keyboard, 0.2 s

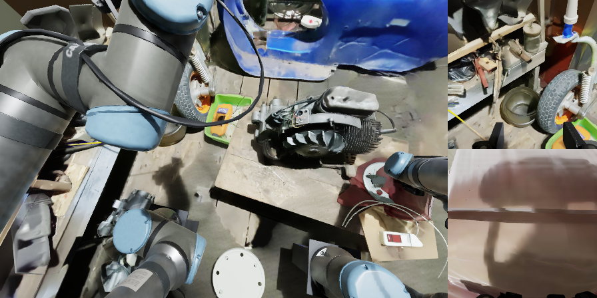R 614 817 164, 0 100 2, -19 2 -98, 17. L -204 303 358, -49 68 55, 75 1 66, 62. Camera 850, -10 92 38, 99 11 0

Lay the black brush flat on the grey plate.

R> f1 z24
